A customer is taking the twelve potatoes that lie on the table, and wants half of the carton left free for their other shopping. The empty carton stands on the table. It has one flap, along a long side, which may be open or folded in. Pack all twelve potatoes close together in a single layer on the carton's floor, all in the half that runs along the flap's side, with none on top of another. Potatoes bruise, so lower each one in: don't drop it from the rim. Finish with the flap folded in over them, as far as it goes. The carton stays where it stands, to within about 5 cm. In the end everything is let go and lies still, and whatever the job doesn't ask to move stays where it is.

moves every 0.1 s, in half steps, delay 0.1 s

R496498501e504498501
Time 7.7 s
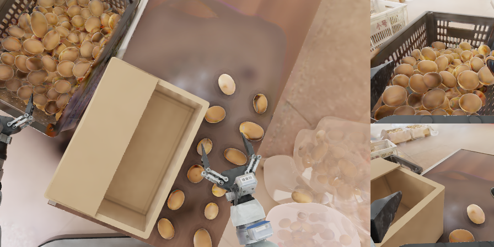C583 R546692252475528593597501526101e557700096 L411730282516527595599499483101e392723121

R483494507502494500500e515496508
R461488512504484499500e533490515
R444482516504478499500e548482525
R428480519504474499500e562474533
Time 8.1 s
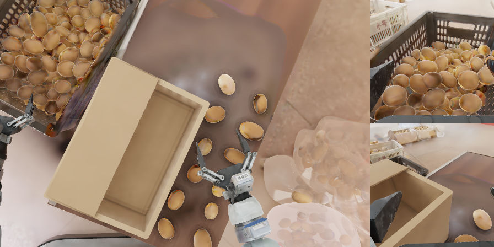C583 R540690254467526591594501534101e563697099 L411730282516527595599499483101e392723121

R414478517504468499500e571466542
R404482510504464499500e578456551
R398486505502460500500e583444558
R392492496500458498500e587432568
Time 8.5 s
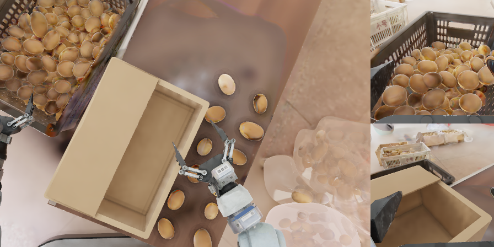C583 R520685256445524580583499556101e578688109 L411730282516527595599499483101e392723121

R395498489497458496500e586420574
R400508480495458497500e581408581
R411516473491460495500e573394586
R424524467489462492500e564382588
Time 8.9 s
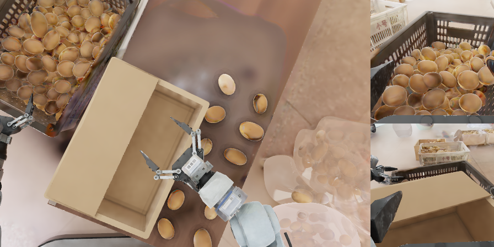C583 R499686252425527560563500578101e594670125 L411730282516527595599499483101e392723121

R438530467486464490500e552372591
R457536468484468488500e536364592
R476540471484474486500e521360586
R491540477485480484500e504354582
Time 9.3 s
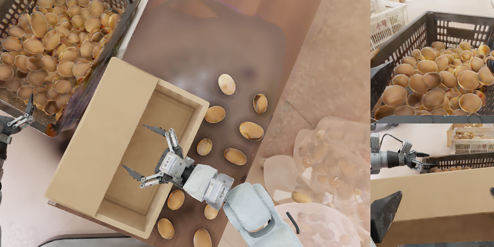C583 R489691246416538539544505590101e602644142 L411730282516527595599499483101e392723121

R503542479485484484500e487358579
R525538488485488482500e474354569
R538532500487492480500e459360563
R546526507491496477500e448368556
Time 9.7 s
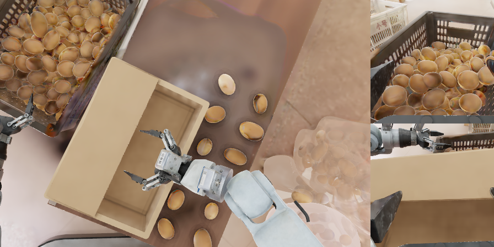C583 R491698242417550526535510593101e598616157 L411730282516527595599499483101e392723121

R553520514493500477500e440378545
R555512518495502479500e435388538
R558504522499504480500e432402530
R556498524501504482500e433414524
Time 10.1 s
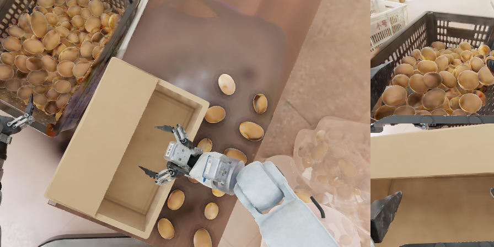C583 R501700246426562525537508592101e586593166 L411730282516527595599499483101e392723121

R552494525502504484500e436428520
R548492523502504486500e444442514
R539490518502504488500e453454509
R529492516502504490500e464468505
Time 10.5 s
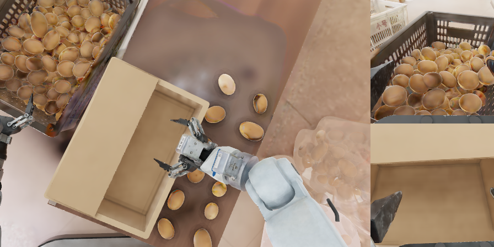C583 R510699250433569527540503591101e575581169 L411730282516527595599499483101e392723121

R518494510501502494500e478482503
R509496505e492492501
R502498502
hold
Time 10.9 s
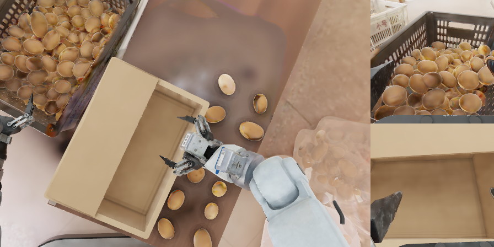C583 R512698251435571528541501591101e571578170 L411730282516527595599499483101e392723121

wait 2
R492510501
R486520502
R471542494
R460558492
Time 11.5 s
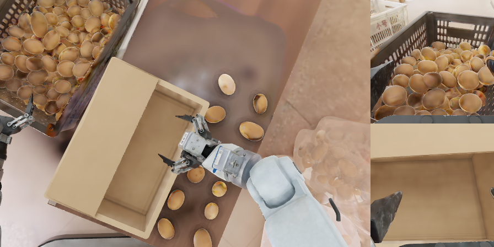C583 R510702252436571529542500591101e571579173 L411730282516527595599499483101e392723121

R470542488
R468542489500500500460
R463552493504500499460
R455564484500498500460
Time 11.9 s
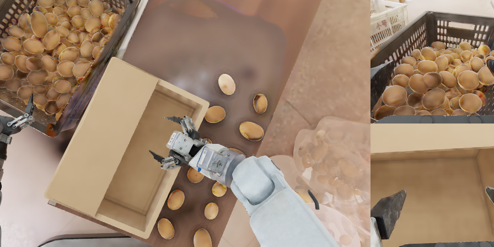C583 R504712251436571531542499591073e571583181 L411730282516527595599499483101e392723121

R451550497498500500460
R451536507498500500460
R455526511498498502460
R467522509500498500465
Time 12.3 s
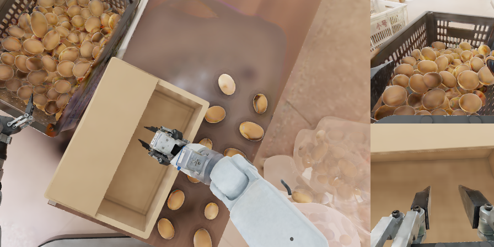C583 R495720252436570530542500591021e569588190 L411730282516527595599499483101e392723121

R479514509500500500478
R481506507500500500492
R483504509
R481502507
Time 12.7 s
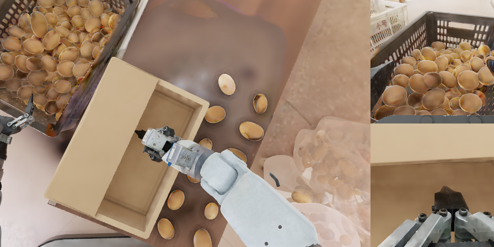C583 R491721254436570531542499591000e567590194 L411730282516527595599499483101e392723121

R485502506
R485502506
R487502506
R485502506
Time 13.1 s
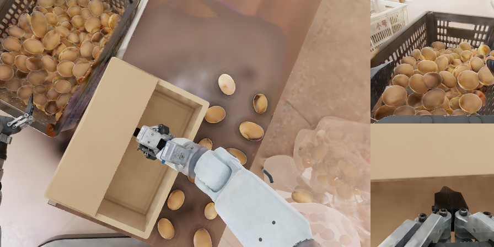C583 R488721255436570530542499591000e566590196 L411730282516527595599499483101e392723121

R491502505
R496502503
hold
hold
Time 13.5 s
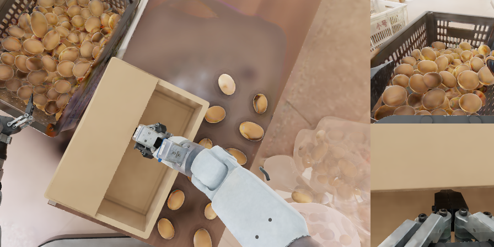C583 R487722256436570530542499591000e565589195 L411730282516527595599499483101e392723121

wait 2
R502480498
R504462497502500502500
R502436500499500490500
R502426498493500477500
R488412504491498469500
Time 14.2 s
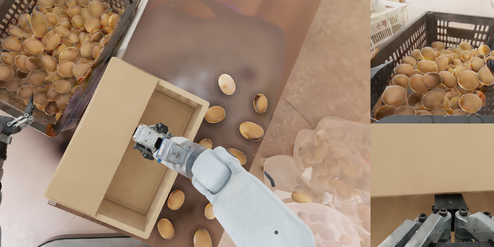C583 R488712255442576528543499590000e561581190 L411730282516527595599499483101e392723121

R481416507491498467500
R470418515494496471500
R463420522494496477500
R453428527495496481500
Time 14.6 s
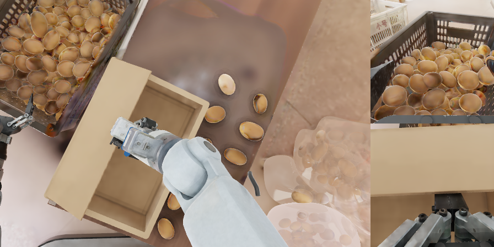C583 R484697256459589521542498591000e545568183 L411730282516527595599499483101e392723121

R448434530495496482500
R440446531496496486500e460496516
R438456533496496488500e467504525
R453474523497496494500
